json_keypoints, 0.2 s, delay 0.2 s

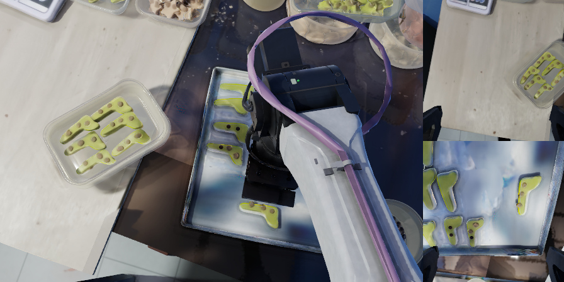R 309 -128 145, -1 -1 -100, -100 -3 1, 88. L 278 300 328, 47 2 -88, 2 -100 -1, 90. Camera 156 -74 756, 26 6 -96, 21 -98 0
{"right": {"points": [309.8, -127.1, 265.1, 363.2, -126.3, 144.8, 254.9, -129.5, 145.5]}, "left": {"points": [221.3, 297.5, 433.9, 279.1, 245.0, 327.6, 276.7, 354.5, 328.7]}}

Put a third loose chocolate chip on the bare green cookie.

{"done": true}
